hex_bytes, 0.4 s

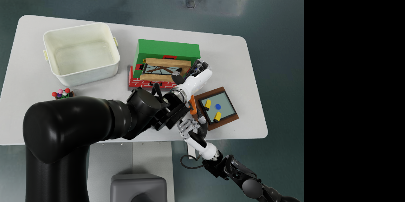R 245 530 161, -2 -13 99, -100 8 -1, 17, tips -63 125 174, -72 165 192, -67 123 143, -86 121 132, -107 126 124. L 227 526 299, -7 63 77, 100 0 8, 31, tips 31 112 191, 33 179 200, 40 128 150, 61 130 141, 82 136 135. Camera 748, 19 93 31, 98 -20 0

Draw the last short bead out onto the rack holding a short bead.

81E801848800800800FFF8008008008008008008008008008008008008008008008217F78398097FA7F69A6800800800800800800800800800800800800800800800
